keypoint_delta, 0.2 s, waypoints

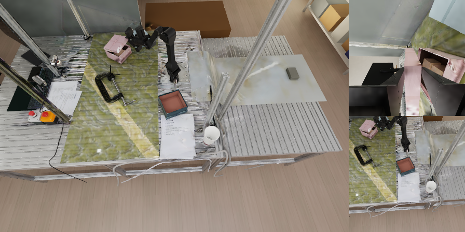R -366 921 1144, -82 27 51, 30 96 -2, 26. Camera 1084, 0 89 45, 100 0 0

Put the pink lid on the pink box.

R497508501502499501497486502
